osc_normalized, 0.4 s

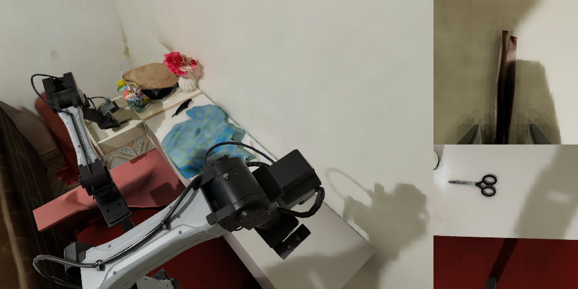R 272 -253 429, 45 -1 -89, 0 -100 1, 98. L 179 652 27, 64 -2 -77, 0 -100 3, 30. Camera 47 -360 935, 38 51 -77, 80 -60 0

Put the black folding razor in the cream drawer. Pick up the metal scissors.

[0.000, 0.000, 0.000, 0.000, 0.000, 0.000, -1.00, -0.113, -0.031, 0.431, -0.026, 0.003, -0.008, 0.40]
